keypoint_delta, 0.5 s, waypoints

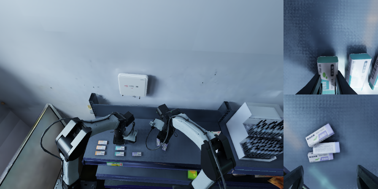R 162 800 380, 0 100 6, 55 -5 84, 72. L -111 872 374, -3 100 -5, -2 -5 -100, 20. Camera 887, 2 75 67, 100 -3 0

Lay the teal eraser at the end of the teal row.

R498508496515502500507500494 L500503493495502521494499496
